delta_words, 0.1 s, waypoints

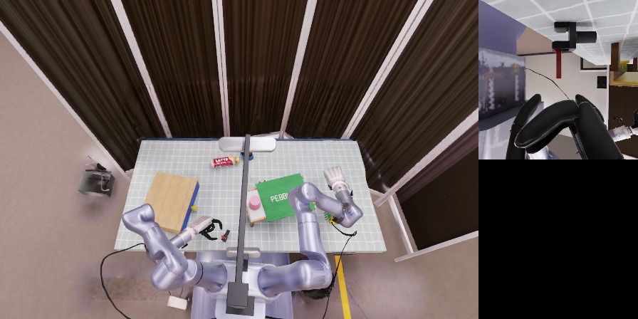R 426 1118 528, -18 98 -3, -16 0 99, 0, tips -23 96 98, -46 101 126, -43 80 79, -55 82 65, -70 76 55. L -110 1243 323, 86 31 -40, 42 0 91, 45, tips 28 88 119, 51 121 139, 44 69 83, 55 73 67, 70 70 57. Camera 1348, -1 86 51, 100 1 0

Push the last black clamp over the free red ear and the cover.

R up 1 tipaway 0t500500500i500500500l500500500 L right 18 down 25 near 8 tipaway 0 close 2t500500500i500500500
